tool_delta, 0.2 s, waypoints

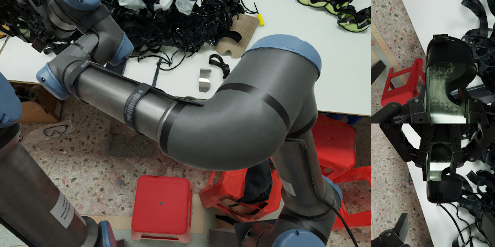R -385 535 524, -63 72 28, 41 0 91, 87. L -465 559 555, 16 98 -7, 41 0 91, 41. Camera 776, 6 91 42, 100 -6 0

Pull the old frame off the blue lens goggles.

R506502509500500500485 L500500501500500500460
